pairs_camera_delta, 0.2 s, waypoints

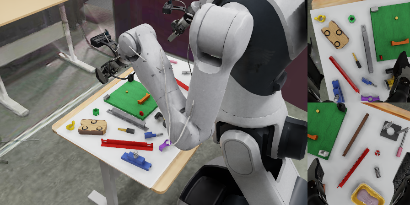R 81 -319 1358, -64 47 61, 23 -63 74, 109. L -159 -116 1089, -45 31 84, 69 -48 54, 110. Camera 883, 0 -77 -64

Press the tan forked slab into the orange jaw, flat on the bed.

R: position x=+11 y=+0 z=-4 rotation rx=+0.3 ry=-0.4 rz=-6.1 grip=-1 | L: position x=+25 y=+2 z=+10 rotation rx=-6.4 ry=+3.9 rz=-1.5 grip=-1
